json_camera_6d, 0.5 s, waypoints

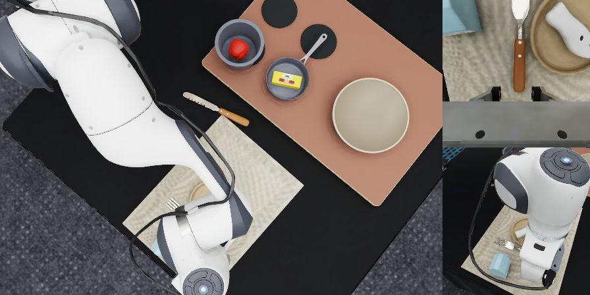R -28 256 794, 1 8 100, 65 -75 6, 40. Camera 880, -1 -9 -100
{"arm": {"position": [-0.028, 0.256, 0.794], "rotation": [-0.756, -0.652, 0.059, 0.655, -0.754, 0.059], "gripper": 0.040}}

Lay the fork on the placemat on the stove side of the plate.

{"arm": {"position": [-0.021, 0.258, 0.800], "rotation": [-0.750, -0.659, 0.059, 0.661, -0.748, 0.057], "gripper": 0.039}}
